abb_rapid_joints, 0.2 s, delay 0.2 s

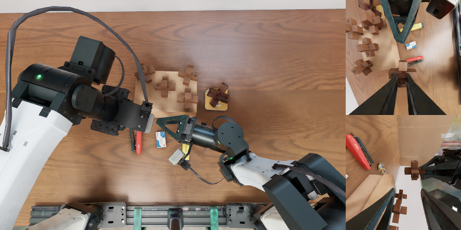R joints 33 102 21 77 -40 -96, 259 37 158, 31 95 -6, -4 7 100, 52. L joints -20 90 82 -75 16 87, 269 119 206, 5 -28 -96, -96 24 -12, 17. Camera 145 4 705, 25 1 -97, 0 -100 -1
T_ROB_R: MoveAbsJ [32.6,102.1,20.7,76.8,-40.1,-96.0], vmax, fine, tool0;
T_ROB_R: g_MoveTo 52.2;
T_ROB_L: MoveAbsJ [-19.6,89.6,81.8,-75.0,15.6,86.7], vmax, fine, tool0;
T_ROB_L: g_MoveTo 17.4;

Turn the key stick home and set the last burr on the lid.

T_ROB_R: MoveAbsJ [26.7,89.8,23.0,61.6,-41.3,-95.5], vmax, fine, tool0;
T_ROB_R: g_MoveTo 52.3;
T_ROB_L: MoveAbsJ [-19.3,94.5,90.2,-77.9,15.4,81.6], vmax, fine, tool0;
T_ROB_L: g_MoveTo 0.0;
